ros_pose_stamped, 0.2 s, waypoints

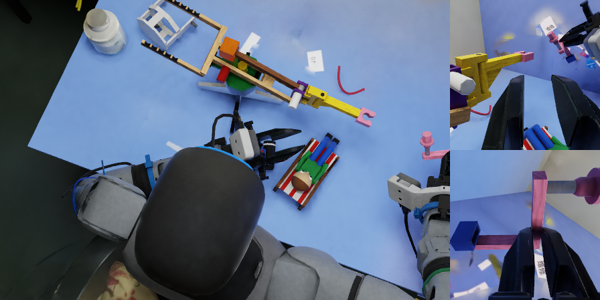R 289 -327 161, 89 -4 -45, 41 46 79, 8. L 222 -71 163, 56 -81 17, -82 -57 0, 22. Camera -14 -32 1008, 20 8 -98, 36 -93 0
right_pose: {position: {x: 0.2892, y: -0.3267, z: 0.1609}, orientation: {x: 0.450, y: 0.722, z: 0.260, w: 0.457}}
right_gripper: {position: 0.0077}
left_pose: {position: {x: 0.2220, y: -0.0713, z: 0.1633}, orientation: {x: 0.571, y: -0.300, z: 0.678, w: 0.353}}
left_gripper: {position: 0.0225}

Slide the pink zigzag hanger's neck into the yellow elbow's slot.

right_pose: {position: {x: 0.3100, y: -0.2972, z: 0.1409}, orientation: {x: 0.430, y: 0.692, z: 0.390, w: 0.430}}
right_gripper: {position: 0.0000}
left_pose: {position: {x: 0.2221, y: -0.0720, z: 0.1636}, orientation: {x: 0.572, y: -0.297, z: 0.680, w: 0.350}}
left_gripper: {position: 0.0223}
